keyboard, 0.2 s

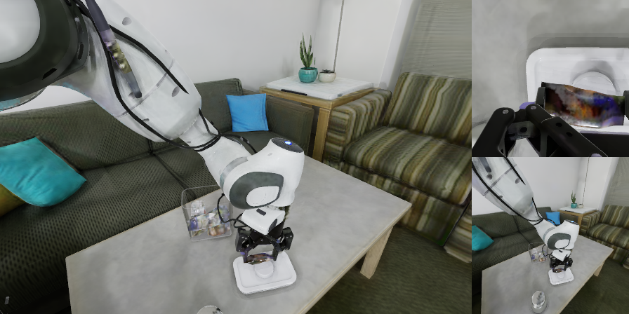R 50 550 427, -15 99 0, 98 15 14, 79. Camera 616, -1 48 88, 100 2 0

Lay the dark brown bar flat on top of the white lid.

> d2 f4 s1 x24
